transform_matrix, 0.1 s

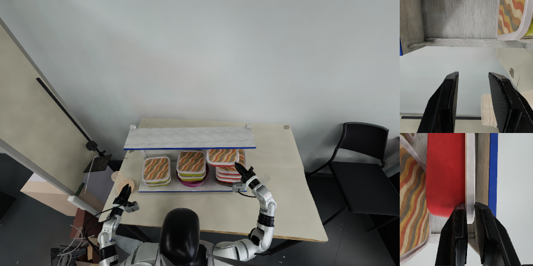R 356 -213 289, 82 57 2, -5 4 100, 9. L 286 312 182, 99 -16 0, 0 0 -100, 28. Camera -78 -62 1016, 65 3 -76, 2 -100 -1
right matrix: -0.571 -0.047 0.819 0.356 0.819 0.039 0.573 -0.213 -0.060 0.998 0.016 0.289; gripper: 0.009
left matrix: -0.160 -0.001 0.987 0.286 -0.987 0.001 -0.160 0.312 -0.001 -1.000 -0.001 0.182; gripper: 0.028

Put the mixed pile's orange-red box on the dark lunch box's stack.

right matrix: -0.522 -0.046 0.852 0.351 0.851 0.048 0.523 -0.250 -0.064 0.998 0.014 0.290; gripper: 0.000
left matrix: -0.207 -0.017 0.978 0.289 -0.978 0.001 -0.207 0.302 0.002 -1.000 -0.017 0.164; gripper: 0.029
